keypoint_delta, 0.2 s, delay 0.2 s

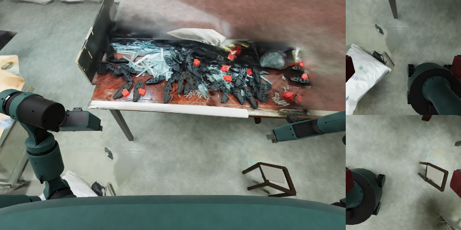R 390 541 234, -5 97 26, 98 0 21, 86. L -306 530 252, 0 96 26, 100 0 2, 86. Base. Head 0 60. Camera 684, 0 87 50, 100 0 0

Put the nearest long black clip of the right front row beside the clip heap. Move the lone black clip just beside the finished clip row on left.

R500500500500500500500500500 L500500500500500500500500500 B520499500
